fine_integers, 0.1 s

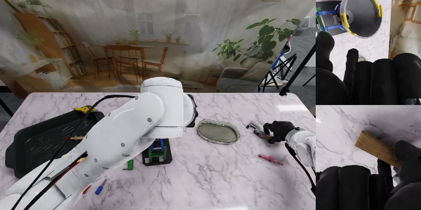R 536 -533 13, 10 26 -96, -94 34 -1, 19, tips -14 -133 185, 0 -163 192, -24 -135 99, -2 -129 88, 10 -129 84. L 411 -48 275, 5 41 -91, 75 -62 -23, 31, tips -17 135 199, -3 170 190, -23 135 90, -9 132 79, 7 126 76. Camera 96 -11 705, 68 0 -73, 0 -100 1
53650,-53348,1269,-16711,23669,2328,1932,-1439,-13322,18475,-1,-16335,19185,-2376,-13481,9868,-244,-12914,8829,1036,-12874,8424,41119,-4765,27450,-25249,-11278,-3043,3079,-1694,13548,19861,-344,17021,19013,-2262,13459,8969,-947,13213,7923,681,12588,7580

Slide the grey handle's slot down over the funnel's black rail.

53624,-53346,1279,-16713,23647,2322,345,-1441,-13322,18475,-2,-16337,19187,-2377,-13482,9867,-250,-12919,8823,1036,-12873,8425,41197,-4680,27432,-25232,-11265,-3108,3468,-1651,13565,19850,-316,16971,18984,-2263,13460,8968,-949,13215,7922,680,12588,7579
